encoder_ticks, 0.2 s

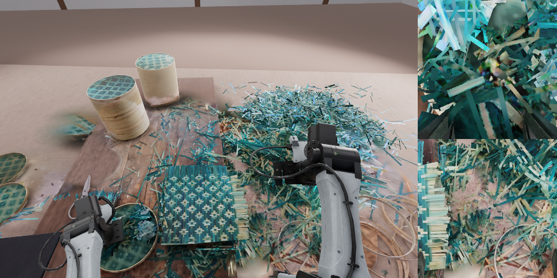R joints -14 78 97 -84 -7 -12, 277 -279 306, 44 1 -90, -1 -100 -2, 98. L joints 28 56 41 -56 -1 9, 178 325 113, 27 15 -95, 34 -94 -5, 55. Camera -79 -11 847, 70 -1 -71, -3 -100 -1
1891,2937,3149,1097,1970,1917,98,2364,2690,2516,1406,2041,2146,55

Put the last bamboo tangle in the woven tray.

1891,2937,3149,1097,1970,1917,98,2406,2658,2432,1421,2045,2200,48
